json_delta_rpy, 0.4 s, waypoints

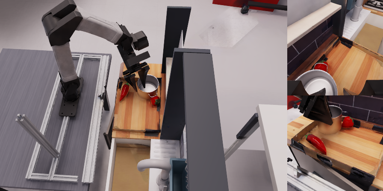R 296 35 62, 45 -69 -56, -83 -56 2, 37. Camera 341 -543 934, -2 53 -85, 100 6 1

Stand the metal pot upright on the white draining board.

{"arm": {"position": {"x": 2.8, "y": -3.0, "z": -10.3}, "rotation": {"roll": 0.4, "pitch": -0.2, "yaw": 0.2}, "grip": 0.51}}
